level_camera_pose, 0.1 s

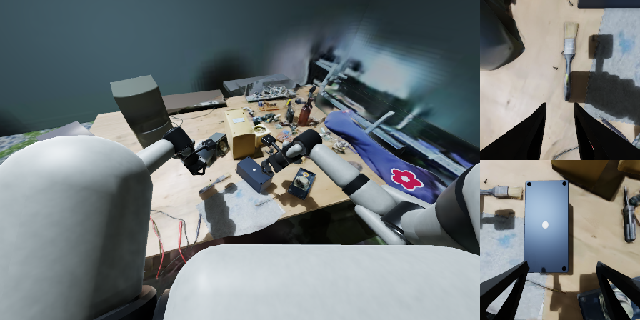R 129 531 479, -32 87 37, 77 1 64, 85. L -166 530 457, 17 96 22, 66 6 -75, 35. Base. Camera 655, 0 72 70, 100 0 0
R532633370468587537577501564085 L458632364517596522566506425035 B500500500

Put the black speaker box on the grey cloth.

R526634371468587537577501564090 L451632360519596522566504425036
